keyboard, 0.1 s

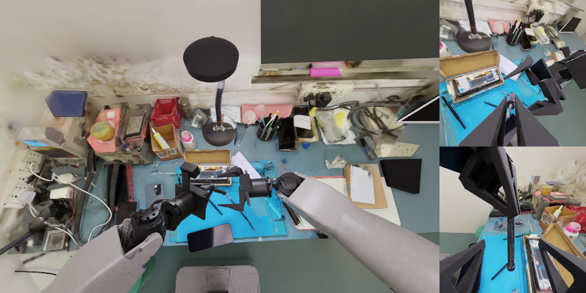R -10 576 103, -98 22 -2, -2 0 100, 89. L -43 529 102, 54 66 53, 84 -37 -40, 13. Base. Head 0 63. Camera 774, -2 91 41, 100 3 0

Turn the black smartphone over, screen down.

R> d1 f1 s6 q1 l2 L> a8 r4 w1 l1 x13
